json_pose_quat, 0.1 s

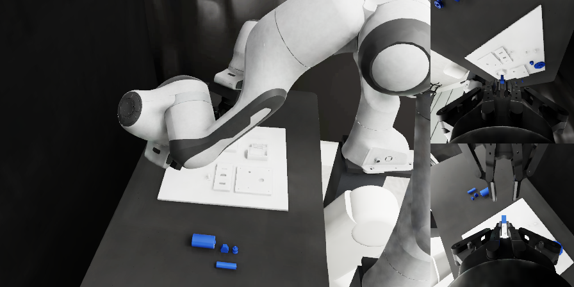R 449 -51 178, 23 39 -89, 86 -50 0, 11. L 487 13 210, -34 -60 -73, 87 -50 0, 34. Camera 345 798 880, 11 -76 -64, -99 -15 0
{"right": {"position": [0.449, -0.051, 0.178], "rotation": [0.117, -0.843, -0.484, -0.202], "gripper": 0.011}, "left": {"position": [0.487, 0.013, 0.210], "rotation": [0.186, 0.804, 0.466, -0.320], "gripper": 0.034}}

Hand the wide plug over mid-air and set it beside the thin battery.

{"right": {"rotation": [0.117, -0.843, -0.485, -0.203], "gripper": 0.000}, "left": {"position": [0.484, 0.009, 0.206], "rotation": [0.185, 0.803, 0.467, -0.321]}}
